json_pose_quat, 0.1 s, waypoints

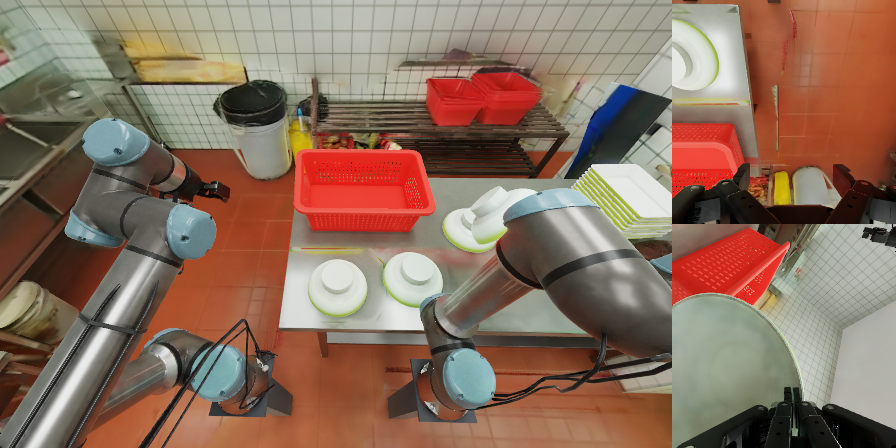R 372 -494 368, 78 60 17, -48 39 79, 4. L 374 365 430, 47 1 -88, -1 100 1, 88. Camera -112 10 932, 63 2 -78, 2 -100 -1
{"right": {"position": [0.372, -0.494, 0.368], "rotation": [0.536, 0.086, 0.637, 0.547], "gripper": 0.004}, "left": {"position": [0.374, 0.365, 0.430], "rotation": [0.244, -0.001, 0.970, 0.007], "gripper": 0.088}}

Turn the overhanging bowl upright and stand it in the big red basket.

{"right": {"position": [0.403, -0.476, 0.399], "rotation": [0.521, 0.034, 0.670, 0.528], "gripper": 0.000}}
